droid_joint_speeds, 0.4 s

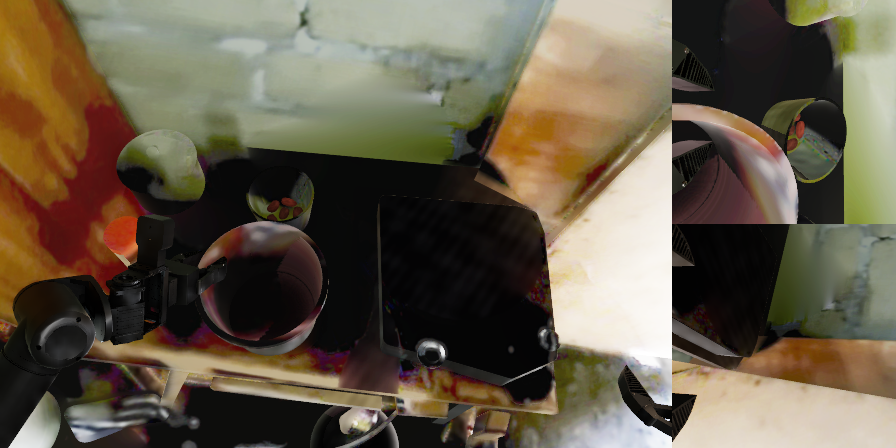R joints 9 -13 -57 -139 -2 55 76, 366 -452 242, 90 33 -29, 35 -94 2, 94. L joints -31 65 -19 -113 102 57 32, 522 279 160, 65 -26 -71, -25 -96 12, 43. Camera 155 21 995, 48 2 -88, 5 -100 0

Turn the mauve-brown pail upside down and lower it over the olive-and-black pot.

[0.00, 0.00, 0.00, 0.00, 0.00, 0.00, 0.00, 0.00, 0.00, 0.00, 0.00, 0.00, 0.00, 0.00, 0.00, 1.00]
